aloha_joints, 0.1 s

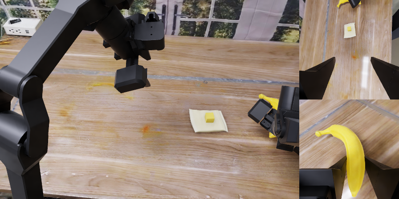R joints -9 93 42 2 12 29, 382 -343 42, 61 -30 -74, -60 -78 -18, 29. L joints -23 106 123 -85 17 62, 345 47 272, 20 -41 -89, -98 -7 -19, 74. Camera -122 -2 702, 66 6 -75, 9 -100 0
[-0.406, 1.856, 2.149, -1.490, 0.303, 1.075, 0.85, -0.150, 1.626, 0.737, 0.039, 0.205, 0.500, 0.34]

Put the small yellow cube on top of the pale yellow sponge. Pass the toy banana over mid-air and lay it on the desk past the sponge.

[-0.406, 1.856, 2.149, -1.490, 0.303, 1.075, 0.86, -0.150, 1.638, 0.724, 0.063, 0.206, 0.504, 0.00]
